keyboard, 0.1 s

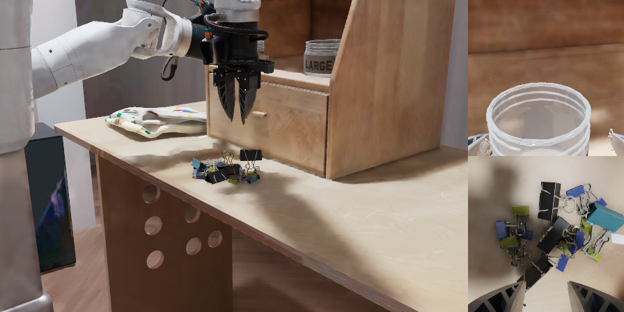R 5 213 936, 0 100 0, -76 0 65, 27. L 38 128 1140, 88 26 40, 42 0 -91, 75. Camera 323, 0 29 96, 100 1 0

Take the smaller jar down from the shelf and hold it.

R> a1 f1 x1 L> x1
